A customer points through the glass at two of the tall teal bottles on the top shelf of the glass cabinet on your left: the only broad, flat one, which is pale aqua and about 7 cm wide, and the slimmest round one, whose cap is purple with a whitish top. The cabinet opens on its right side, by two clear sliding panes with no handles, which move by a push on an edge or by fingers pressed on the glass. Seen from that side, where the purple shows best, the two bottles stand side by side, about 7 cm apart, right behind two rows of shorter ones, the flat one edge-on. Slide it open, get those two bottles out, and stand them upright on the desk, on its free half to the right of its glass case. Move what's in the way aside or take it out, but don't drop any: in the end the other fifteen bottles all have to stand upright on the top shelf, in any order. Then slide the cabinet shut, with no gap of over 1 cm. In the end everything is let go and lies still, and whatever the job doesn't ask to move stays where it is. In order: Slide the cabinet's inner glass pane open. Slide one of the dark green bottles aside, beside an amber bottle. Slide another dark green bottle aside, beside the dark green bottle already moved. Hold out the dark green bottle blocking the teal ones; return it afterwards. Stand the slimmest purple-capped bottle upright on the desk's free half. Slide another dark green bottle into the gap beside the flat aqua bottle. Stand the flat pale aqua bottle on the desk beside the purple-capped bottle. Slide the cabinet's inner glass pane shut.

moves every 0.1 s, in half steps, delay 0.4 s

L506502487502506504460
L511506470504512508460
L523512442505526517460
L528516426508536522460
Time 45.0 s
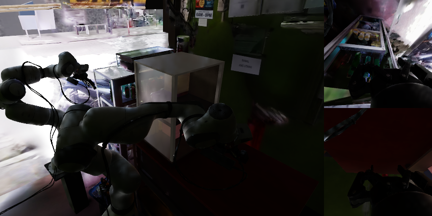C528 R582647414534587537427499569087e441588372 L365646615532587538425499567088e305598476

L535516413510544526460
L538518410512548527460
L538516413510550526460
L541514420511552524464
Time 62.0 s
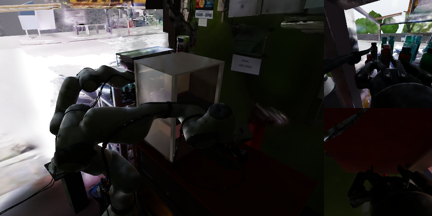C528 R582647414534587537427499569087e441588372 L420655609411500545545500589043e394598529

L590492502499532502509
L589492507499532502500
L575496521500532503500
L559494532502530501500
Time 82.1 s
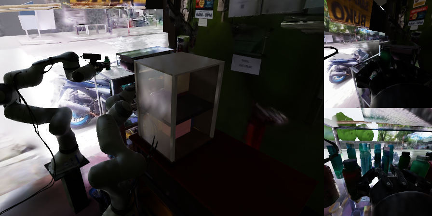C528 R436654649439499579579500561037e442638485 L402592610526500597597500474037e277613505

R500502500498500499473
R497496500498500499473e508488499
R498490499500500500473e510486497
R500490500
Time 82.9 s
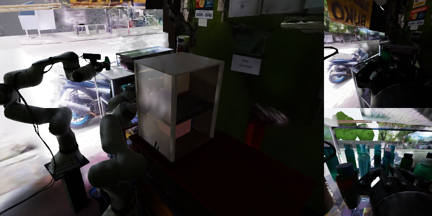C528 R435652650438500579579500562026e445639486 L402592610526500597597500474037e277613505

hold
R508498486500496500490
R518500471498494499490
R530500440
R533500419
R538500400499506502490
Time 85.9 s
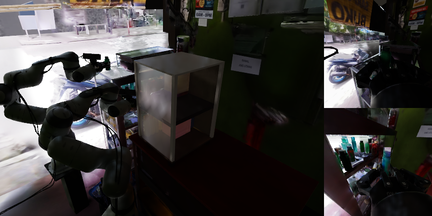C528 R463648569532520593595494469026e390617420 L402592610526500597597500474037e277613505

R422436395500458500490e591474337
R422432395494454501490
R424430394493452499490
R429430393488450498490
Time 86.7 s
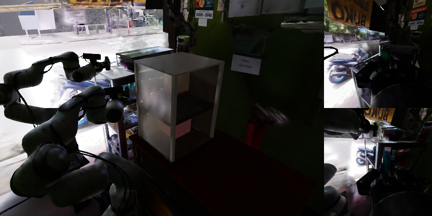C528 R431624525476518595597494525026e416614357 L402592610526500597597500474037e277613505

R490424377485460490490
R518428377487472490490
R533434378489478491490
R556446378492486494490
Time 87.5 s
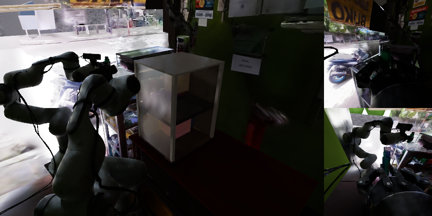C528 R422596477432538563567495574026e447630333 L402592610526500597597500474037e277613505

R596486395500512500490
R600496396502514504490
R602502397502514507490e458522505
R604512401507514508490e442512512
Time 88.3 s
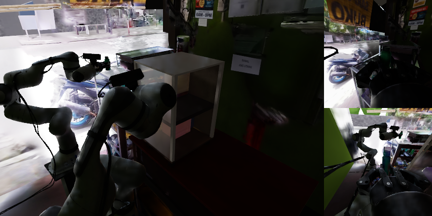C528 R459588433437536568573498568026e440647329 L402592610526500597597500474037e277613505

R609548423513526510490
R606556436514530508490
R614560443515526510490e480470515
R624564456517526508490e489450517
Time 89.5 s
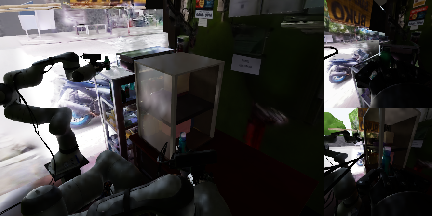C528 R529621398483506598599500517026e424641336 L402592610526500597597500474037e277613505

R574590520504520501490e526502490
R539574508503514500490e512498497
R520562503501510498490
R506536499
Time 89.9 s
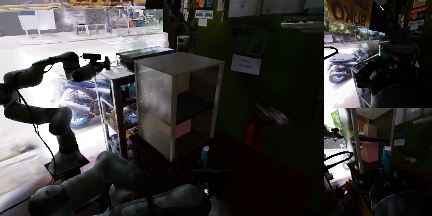C528 R551639402504502600600500496026e428639335 L402592610526500597597500474037e277613505

R504528498
R501520498
R504520498
R504512498
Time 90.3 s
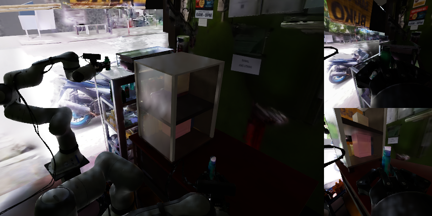C528 R559654405513500599599500487026e432639333 L402592610526500597597500474037e277613505

R504506498
R504506498
R504506498
R504506498
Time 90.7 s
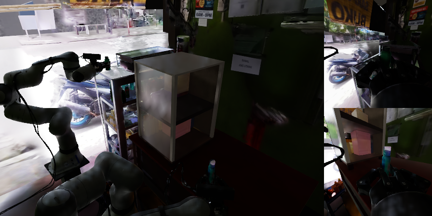C528 R559657405513500599599500487026e432640333 L402592610526500597597500474037e277613505

R504506498
R504506498
R504506498
R504504498500502500516
R504500498500502500516
R501498483500502500516
R498494468500500500510
R491482444
R488472437
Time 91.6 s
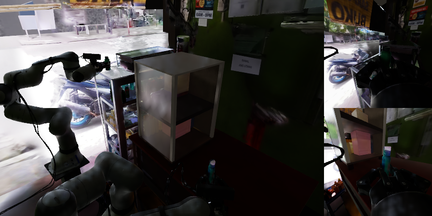C528 R559657405513500599599500487029e431640333 L402592610526500597597500474037e277613505

R469458450493490502500
R449448465485484503500
R418438481478478503500e475446529
R397432492476476501500
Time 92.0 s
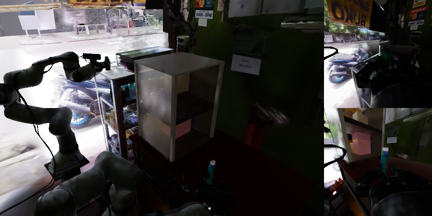C528 R559655397514500599599499486042e430640334 L402592610526500597597500474037e277613505

R377432507476474499500
R379432514476474499500
R378440528474472497505
R382440537474472495505e461472540
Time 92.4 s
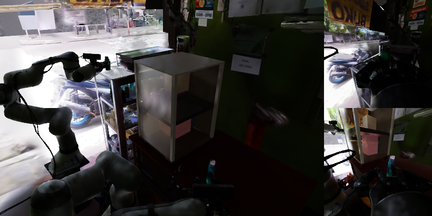C528 R546645391501512599600499500042e427634337 L402592610526500597597500474037e277613505

R383442545473472492500e461474540
R383444551473472492500
R386450560473470489500
R387452566474470487500
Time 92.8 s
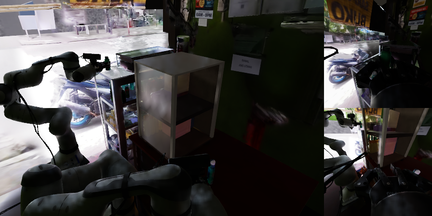C528 R520631396481530593598498521045e418627345 L402592610526500597597500474037e277613505

R390458571477472487500e472498526
R390462574478472485500e471492530
R393472584480474487500
R392478588483474486500
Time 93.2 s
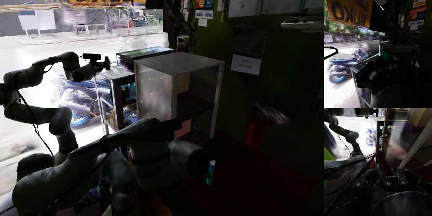C528 R496621407464550579590497543047e411623352 L402592610526500597597500474037e277613505

R395488590489478489500
R398496593492478488500
R403508600495482491500e468514528
R405516604495486493500e464514533
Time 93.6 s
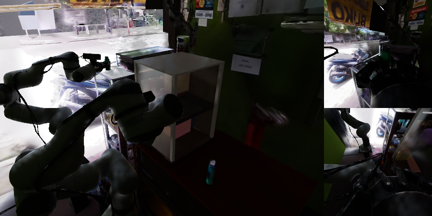C528 R474614423455566561579497562047e406623357 L402592610526500597597500474037e277613505

R411526606500492497500
R412532604502492497500
R417542608506496502500
R423546610506500505500
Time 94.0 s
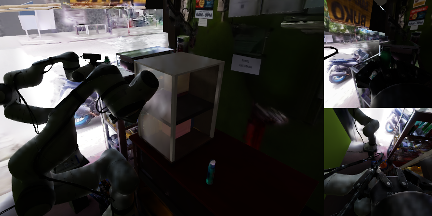C528 R453614442452573548567496574047e402625359 L402592610526500597597500474037e277613505

R432552615508508506500
R437554616508512506500
R450560618511520509500
R458564620511524511500
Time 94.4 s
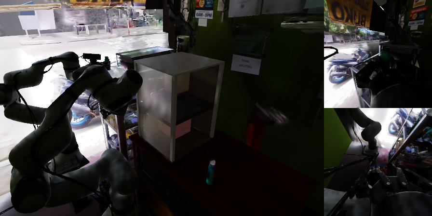C528 R436622464449573547563494578047e395631365 L402592610526500597597500474037e277613505

R472566623514532511500e493558487
R480566625513538513500e505542474
R493562625516540515500
R506562625517542514500
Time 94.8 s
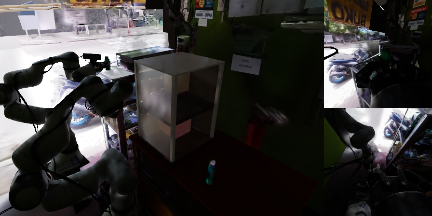C528 R424633487450567555571494571047e389640369 L402592610526500597597500474037e277613505

R531556634515544510500e480482545
R536550635513540506500e480446561
R538534632515530507500
R551528629515526504500
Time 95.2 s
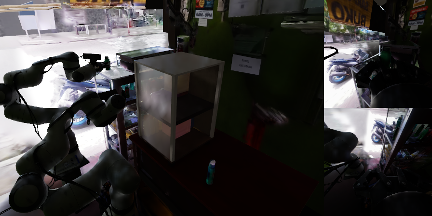C528 R422647512462556573587496549047e388648368 L402592610526500597597500474037e277613505

R566526636513522500500e467466648
R562520638511516499500e485456651
R559500628514504501500
R566498623514498501500
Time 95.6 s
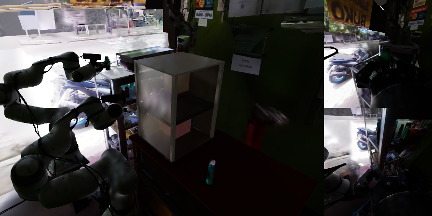C528 R430656538480547586597496524047e384642381 L402592610526500597597500474037e277613505

R570500624518486504500
R567488627522476505500e555456666
R559474616527462511500e590424660
R551468607528454517500
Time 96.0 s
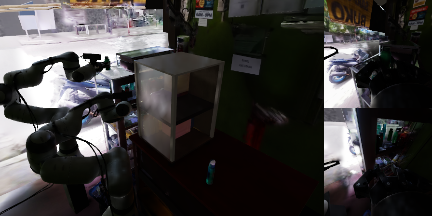C528 R445659567488538592599494516047e382634416 L402592610526500597597500474037e277613505

R526474590528450520500
R512490581527452521500e637464624
R473496570519452518500e626472592
R455488564514454514500
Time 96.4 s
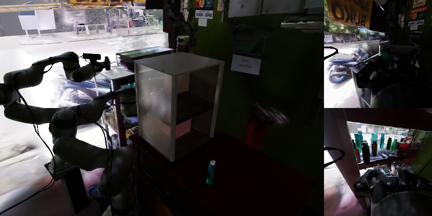C528 R455655588467523592594496535047e393628444 L402592610526500597597500474037e277613505

R439504561503450505500
R431522565499450502500e598554575
R449512554498460499500e589542558
R472496539500472500500
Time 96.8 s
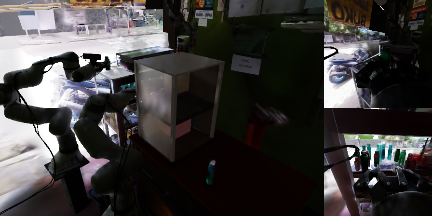C528 R455652602435502576576500565047e418621467 L402592610526500597597500474037e277613505

R486502514499488502500
R491510505
hold
hold
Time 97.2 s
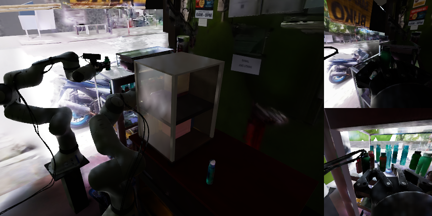C528 R443653613415500552552500585047e435628480 L402592610526500597597500474037e277613505

hold
R502504501
hold
hold
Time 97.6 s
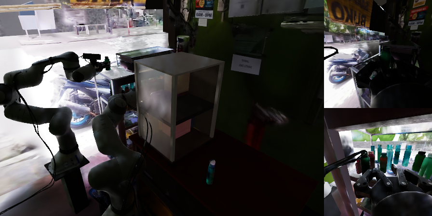C528 R441653614413500549549500587047e438631481 L402592610526500597597500474037e277613505

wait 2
R488500508
R474500517
R451502530
R440504537
R450502531e502502501
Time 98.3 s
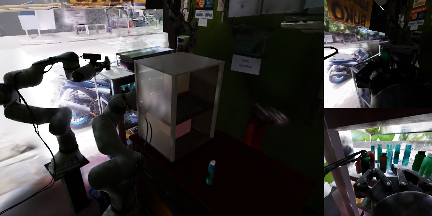C528 R441654614413500550550500587047e437631481 L402592610526500597597500474037e277613505

R466498524e509496502
R491496508501500498460
R499496502500498497460
R501500498498500499460
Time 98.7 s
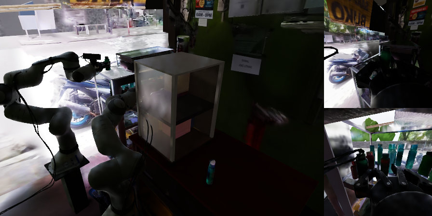C528 R429655621413500550550501587047e436633482 L402592610526500597597500474037e277613505

R500498500500500500464
R500494500500500500465
R500488500500500500465
R500488500
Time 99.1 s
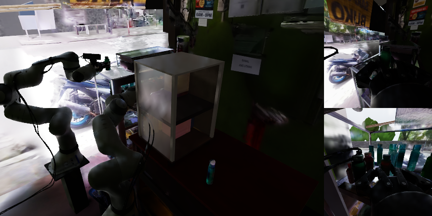C528 R428654622413500549549500587035e437632482 L402592610526500597597500474037e277613505

R501492498
hold
hold
hold
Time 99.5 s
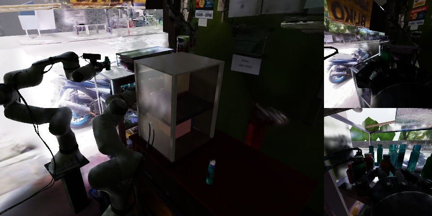C528 R428653622413500549549500587035e437632482 L402592610526500597597500474037e277613505

hold
R511498509500506500490
R521498519500512500490
R536500539502520501490
R540498552502526501490
R536500567500530500490
R524500575500532500490e512510507
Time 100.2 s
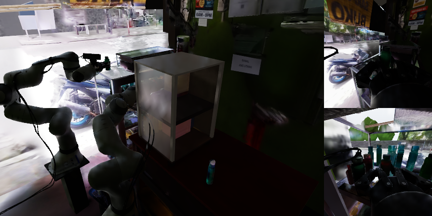C528 R431653624415501553553500585035e437632482 L402592610526500597597500474037e277613505

R508502577502532501490e512514507
R499502576502530501490
R494502556500522500490
R492506542500518500490
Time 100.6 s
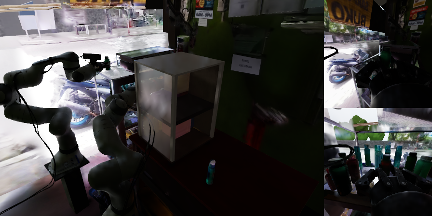C528 R438653636428501570570500572035e437634482 L402592610526500597597500474037e277613505

R498506522502508501490
R501504508e520494503
R503504502e519490502
R504502501
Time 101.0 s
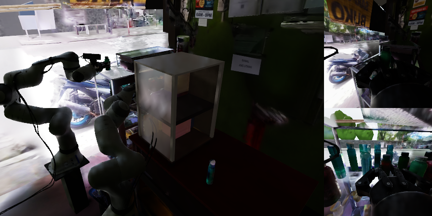C528 R437654647440501580580500560035e439637484 L402592610526500597597500474037e277613505

hold
R494504501
hold
hold
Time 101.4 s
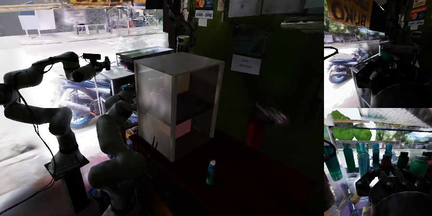C528 R438654649442500582582500558035e441637484 L402592610526500597597500474037e277613505

hold
R502502501500500500514
R502502501500500500506
R509502492500500500506
R515502481
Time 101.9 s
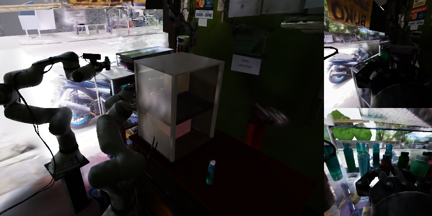C528 R437654649442500582582500558035e441637484 L402592610526500597597500474037e277613505

R524498463
R527498453e490438474
R524500450498498499511e495440473
R517498452500494500511
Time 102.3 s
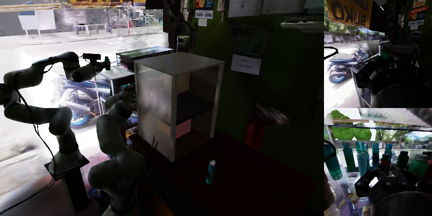C528 R438655648442500582582500558040e440636484 L402592610526500597597500474037e277613505

R498500448500484500509
R482504439500476500500
R466500450500472500500
R460498463500474500500
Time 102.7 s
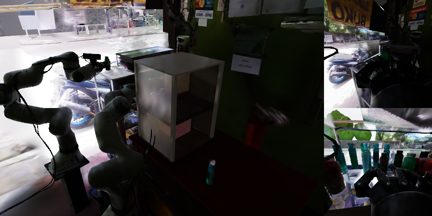C528 R444654640442500581581500558047e439626480 L402592610526500597597500474037e277613505

R461502479498480499500
R470502486498484499500
R485500493500490500500
hold
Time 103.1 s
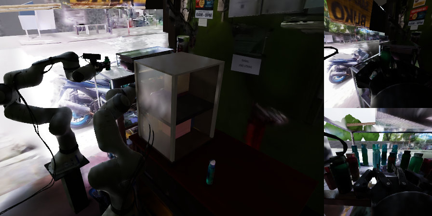C528 R439654629429500571571500571051e439622478 L402592610526500597597500474037e277613505

hold
hold
hold
hold
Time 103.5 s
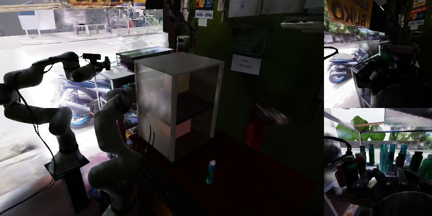C528 R435654627423500564564500577051e440622478 L402592610526500597597500474037e277613505

hold
R489500511
R477500520
R459500539498504499500
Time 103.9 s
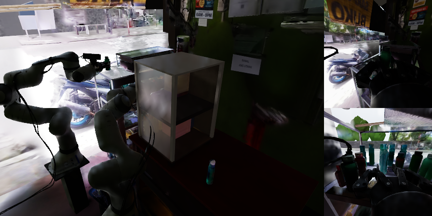C528 R434654627423500564564500577051e440623478 L402592610526500597597500474037e277613505

R450500547
R454500542
R468500531
R493496515500502503460
R499494504502502501460
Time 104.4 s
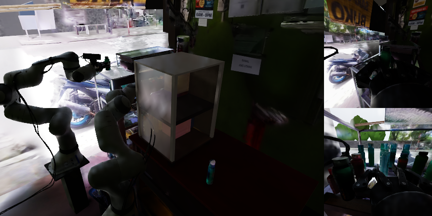C528 R429654632423501564564500577051e440626480 L402592610526500597597500474037e277613505

R500498500500502500460
R498498499500500500461
R500492497500500500464
R500488497500500500464
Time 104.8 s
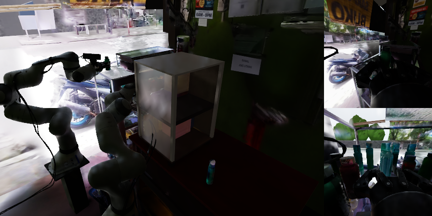C528 R423654637424501565565500576044e439630482 L402592610526500597597500474037e277613505

R500488497500500500464
R500494500
hold
hold
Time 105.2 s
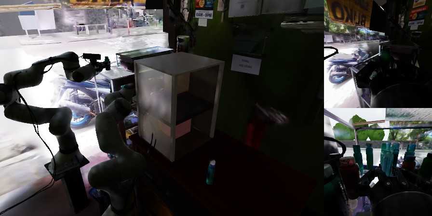C528 R423654637424501565565500576036e439630482 L402592610526500597597500474037e277613505

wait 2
R514498488499504502490
R527498478499506502490
R553498453502512501490
R568498437502514501490
R580500421500520500490
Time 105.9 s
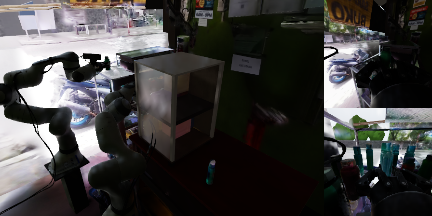C528 R423653637424501565565500576036e439629481 L402592610526500597597500474037e277613505

R581498416500520500490
R580492415500522500490
R579488417500522500490
R574488429492526497490
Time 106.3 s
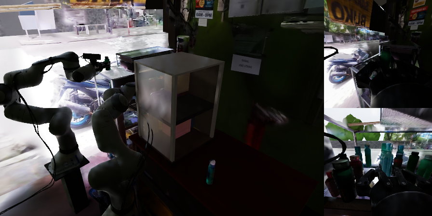C528 R438653626432500574574500568036e437617473 L402592610526500597597500474037e277613505

R566494440485530490490e485446432
R555508469476542489490e465466441
R550520491473552489490
R545528505475560490490
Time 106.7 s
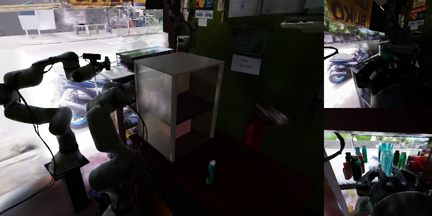C528 R456651611446502584584501554036e435603461 L402592610526500597597500474037e277613505

R545524508479560494490
R543524501482562496490
R539522495485562496490
R524512470491558495490
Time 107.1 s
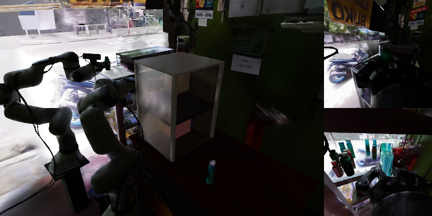C528 R467653607474519595597501526036e430598453 L402592610526500597597500474037e277613505

R514504450495552496490
R490488413504534495490e400550449
R473474392511518493490e384550411 Le505494491
R451466369515500491490 Le505494491
